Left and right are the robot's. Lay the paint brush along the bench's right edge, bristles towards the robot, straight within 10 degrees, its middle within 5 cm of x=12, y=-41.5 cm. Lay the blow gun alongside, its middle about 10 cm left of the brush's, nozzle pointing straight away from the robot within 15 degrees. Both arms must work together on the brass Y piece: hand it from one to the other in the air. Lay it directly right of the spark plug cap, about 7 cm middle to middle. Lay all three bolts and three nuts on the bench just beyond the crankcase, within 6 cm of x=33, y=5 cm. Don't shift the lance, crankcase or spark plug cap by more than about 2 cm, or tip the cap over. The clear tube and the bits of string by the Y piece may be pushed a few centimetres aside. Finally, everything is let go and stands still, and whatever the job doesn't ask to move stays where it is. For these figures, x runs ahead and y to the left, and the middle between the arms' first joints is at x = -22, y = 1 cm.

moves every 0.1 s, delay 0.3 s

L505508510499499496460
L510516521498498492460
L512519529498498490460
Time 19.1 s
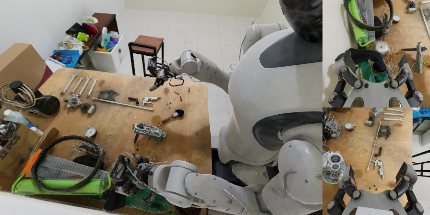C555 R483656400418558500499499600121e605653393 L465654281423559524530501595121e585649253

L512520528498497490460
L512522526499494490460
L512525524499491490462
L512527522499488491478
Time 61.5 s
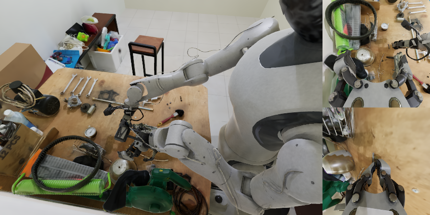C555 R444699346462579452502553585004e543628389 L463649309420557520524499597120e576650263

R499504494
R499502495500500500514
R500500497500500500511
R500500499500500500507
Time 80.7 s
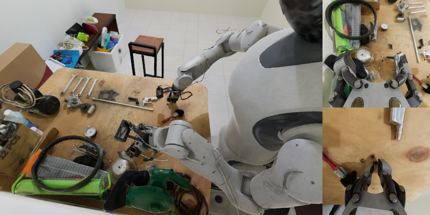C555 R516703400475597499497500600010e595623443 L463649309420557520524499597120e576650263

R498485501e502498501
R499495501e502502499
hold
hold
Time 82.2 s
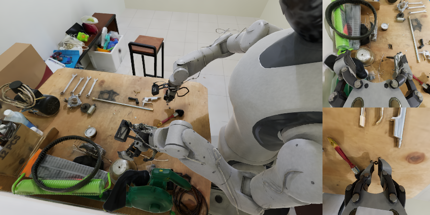C555 R510694395476597492499508600010e592625442 L463649309420557520524499597120e576650263

R470497479490502500491
R470498480491502500491
R470498480491502500491e476503486
R471497479490502499491e476502486
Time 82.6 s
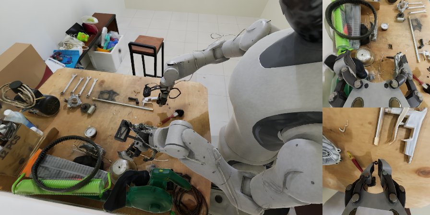C555 R498694386477595479501522598010e582631434 L463649309420557520524499597120e576650263

R471498482492502499491
R470498480491502499491
R470497479491502499491
R470497480491502500491
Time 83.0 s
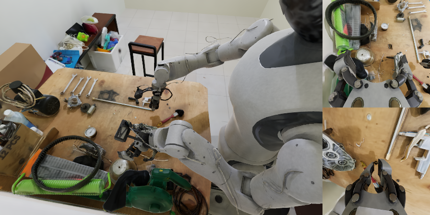C555 R486694378478592467504535594010e574633428 L463649309420557520524499597120e576650263

R470497479490502500491
R471498480491502499491
R471498480491502499491
R470497479491502499491
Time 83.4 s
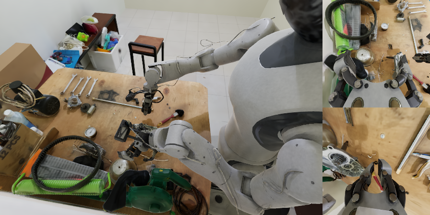C555 R475694369478587455507547588010e564634420 L463649309420557520524499597120e576650263

R471498479491503499491
R473500476492502500491
R477503476494501500491
R486501484497501499491
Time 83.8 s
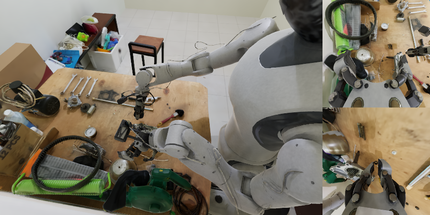C555 R464694361478581445510558581010e555633410 L463649309420557520524499597120e576650263

R490502485
R491506485
R493506483
R495504488499500500491
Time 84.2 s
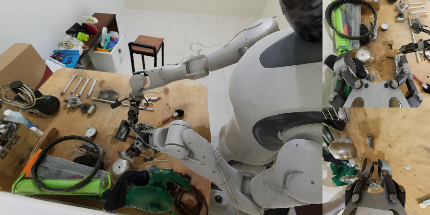C555 R457695354478577440511563577010e547629401 L463649309420557520524499597120e576650263

R496504492
R497506494
R497505494
R497504495
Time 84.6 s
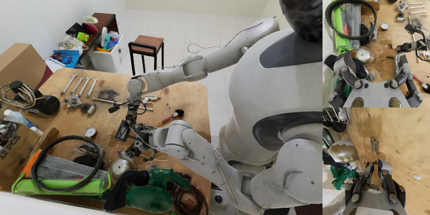C555 R454698348478576439511564576010e543627395 L463649309420557520524499597120e576650263

R497504496
R498504496
R498503496
R498501498501500500514
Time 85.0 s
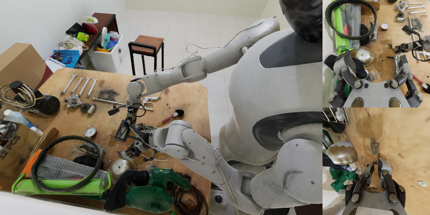C555 R454700346478576439511564576010e542625392 L463649309420557520524499597120e576650263

R498500500501500500508
R499500501500500501505
R499500501
hold
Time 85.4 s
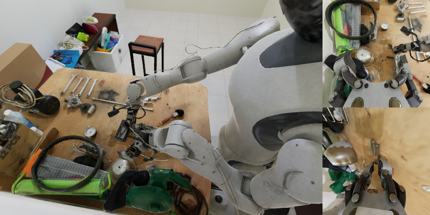C555 R453701344478576439511564576015e540624390 L463649309420557520524499597120e576650263

R499500502
hold
hold
hold
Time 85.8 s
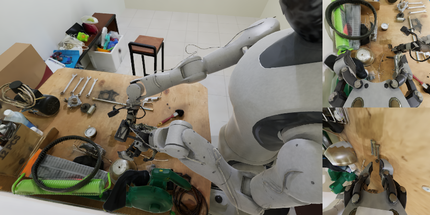C555 R453701344478576439511564576018e541624391 L463649309420557520524499597120e576650263

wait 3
R503492509
R505483519
R510484528501500500500
R514488530
R520493529504501500505
R525496527507501500505
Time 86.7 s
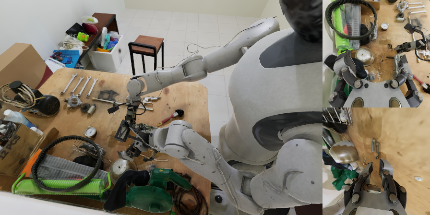C555 R454696349478576439511564576018e544627397 L463649309420557520524499597120e576650263

R529499523508500500500
R531502522509500500500
R532503521510500500500
R532503521510500500500
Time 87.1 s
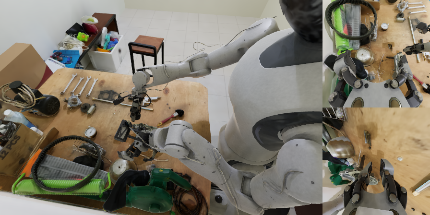C555 R462692360476580445512558580022e554632409 L463649309420557520524499597120e576650263

R532503520510500500500
R532503521510500499500
R532502520510500499500
R532502520510500500500
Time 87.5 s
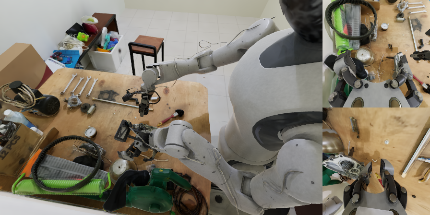C555 R474692368475587457513547588022e564635419 L463649309420557520524499597120e576650263

R532502520510500500500
R532503521510500499500
R532502520510500499500
R532502520510500500500
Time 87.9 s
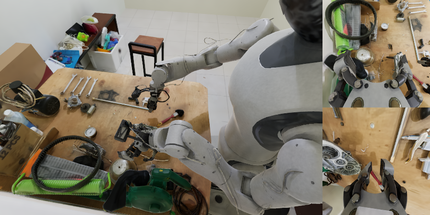C555 R486692377475592471514533593022e573634427 L463649309420557520524499597120e576650263

R532502520510500500500
R531502520509500499500
R520501512505500499500
R517501510505500499500
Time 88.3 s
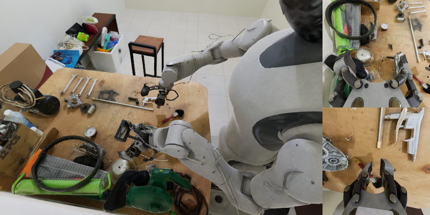C555 R498692385475595485514520597022e581630434 L463649309420557520524499597120e576650263

R518501511506500500500
R519502511506500499500
R514502508504500499500
R511501506503500500500
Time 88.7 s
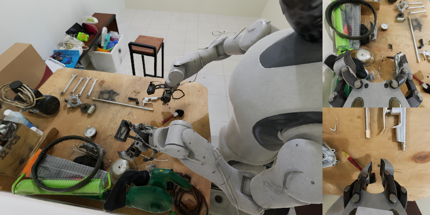C555 R505692390475596493515512598022e586627439 L463649309420557520524499597120e576650263

R510501506503500500500
R510501505
R508501504502500499500
R507501505503500500500
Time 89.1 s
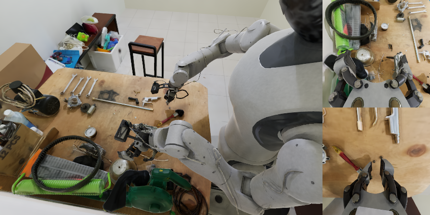C555 R511692394475597499515505599022e589625441 L463649309420557520524499597120e576650263

R507501504e507502500
R507501504502500500500e507502499
R506501502
R504501500
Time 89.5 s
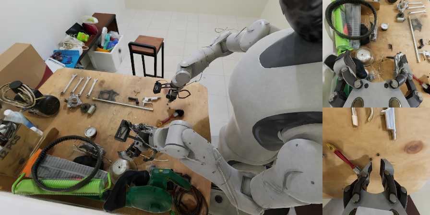C555 R513692396475597503515501599022e591624442 L463649309420557520524499597120e576650263

R502501500
hold
hold
hold
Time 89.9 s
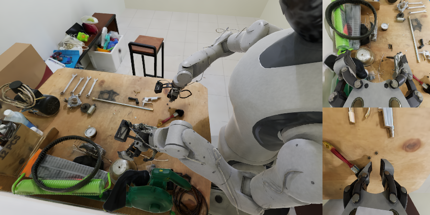C555 R515693397475597504515500599022e592624442 L463649309420557520524499597120e576650263

R496509500
R492518501
R492522501
R493522500
R495517500
R498513499
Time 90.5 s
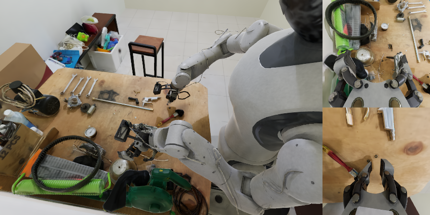C555 R513697397474597504515500599022e592626441 L463649309420557520524499597120e576650263

R499507499500500499478e502509493
R500503499500500499478e503507494
R500500498499500500491
R501500499500500500492
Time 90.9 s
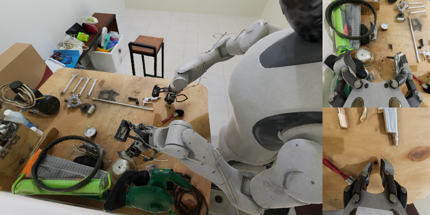C555 R511703398475597504515499599016e591629438 L463649309420557520524499597120e576650263

R500500499500500500492
R500501499500500500492
R500491500
R500482500
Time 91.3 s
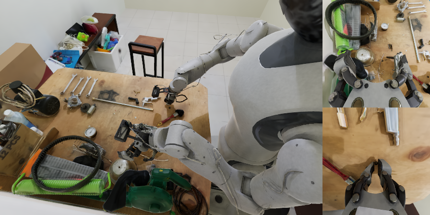C555 R511703397475597504515500599009e592630437 L463649309420557520524499597120e576650263

R498477501
R497476502
R497485502
R497494502
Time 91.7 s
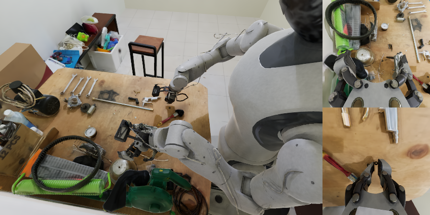C555 R512699397476597504515500599009e591629438 L463649309420557520524499597120e576650263

hold
hold
hold
hold
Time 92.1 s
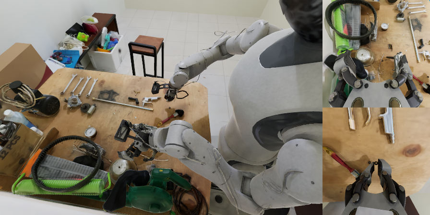C555 R511694397475597504515500599009e590628439 L463649309420557520524499597120e576650263

R490500493497500500492
R481500487494500500492
R474499482492500500492
R471499480492500499492
R470499479492500499492
R470498479492500500492
R470499479492500500492
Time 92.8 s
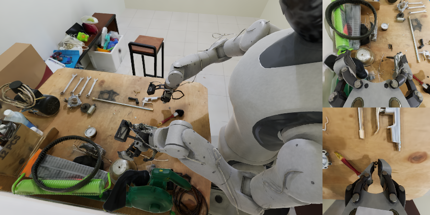C555 R504694392476597496515507599009e586630436 L463649309420557520524499597120e576650263

R470499479491500500492
R470499479491500500492
R470498480492500500492e475499486
R470498479492500500492e474496486
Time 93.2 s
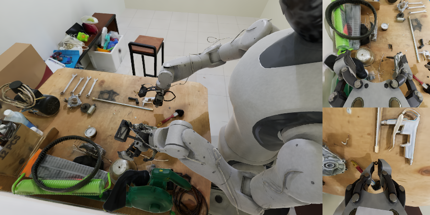C555 R492694384477596485515518597009e576634429 L463649309420557520524499597120e576650263

R470499481493500500492
R471499480492500499492
R471499478491500499492
R470498479492500500492
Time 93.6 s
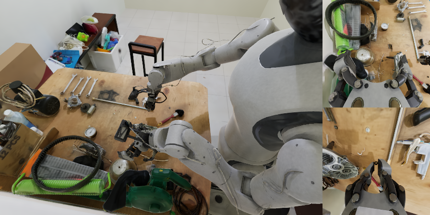C555 R480694377478594474515530594009e567634423 L463649309420557520524499597120e576650263

R471498479492500500492
R471498478492500500492
R471499478492500499492
R473502475493500499492
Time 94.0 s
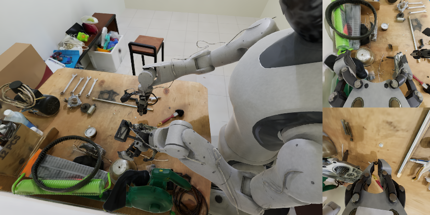C555 R469694369479591463515540590009e557633414 L463649309420557520524499597120e576650263

R476503474494501500492
R487502481496500500493
R492504484
R492507483
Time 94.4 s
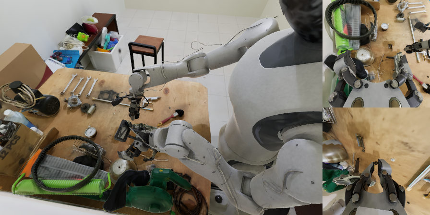C555 R459695362479587455515548586009e548629405 L463649309420557520524499597120e576650263

R494507481
R496505486
R497505490
R498506492
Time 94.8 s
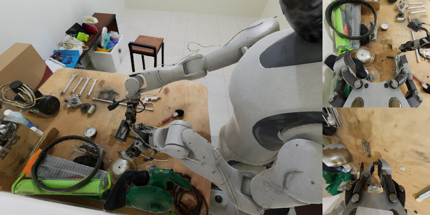C555 R454697354479585452515551585009e543626397 L463649309420557520524499597120e576650263

R498506492
R498505493
R499505493
R499505493
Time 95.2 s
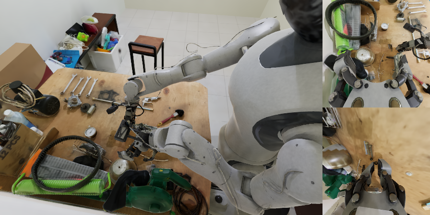C555 R453699351479585452515551585009e541624392 L463649309420557520524499597120e576650263

R499505494
R499502495500500500514
R500500497500500500508
hold
